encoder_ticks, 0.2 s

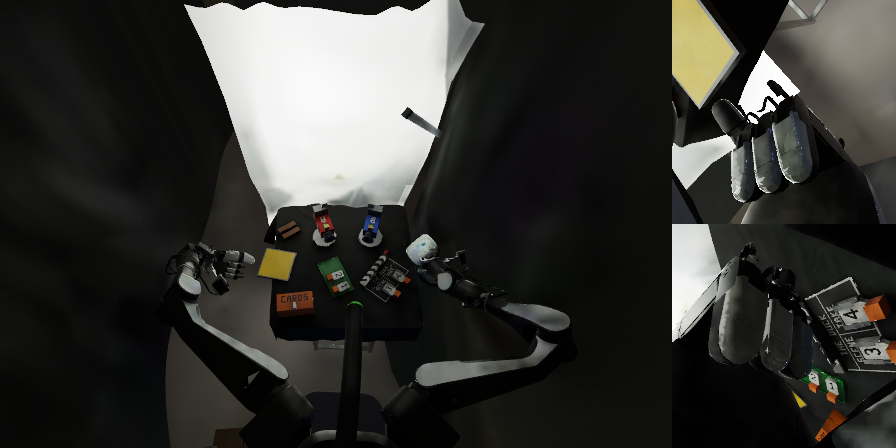R joints -35 -39 45 -127 -17 44, 424 -270 91, 0 1 -100, -92 -40 0, 97, tips 26 133 65, 32 7 74, 21 72 4, 37 72 -9, 51 70 -22. L joints 60 -56 104 -77 40 15, 451 336 58, 50 -86 -10, 30 28 -91, 34, tips 27 -103 82, 27 -42 84, 14 -73 20, 29 -74 7, 44 -78 -6. Camera -118 18 1182, 54 2 -84, 1 -100 -1
1649,1609,2561,603,1854,2551,97,26,133,65,32,7,74,21,72,4,37,72,-9,51,70,-22,2727,1414,3228,1176,2506,2218,34,27,-103,82,27,-42,84,14,-73,20,29,-74,7,44,-78,-6

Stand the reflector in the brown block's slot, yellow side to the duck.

1649,1609,2561,603,1854,2551,97,26,133,65,32,7,74,20,72,4,37,72,-9,51,70,-22,2819,1344,3310,1030,2583,2210,40,27,-102,82,27,-43,84,14,-73,20,29,-74,7,44,-78,-6
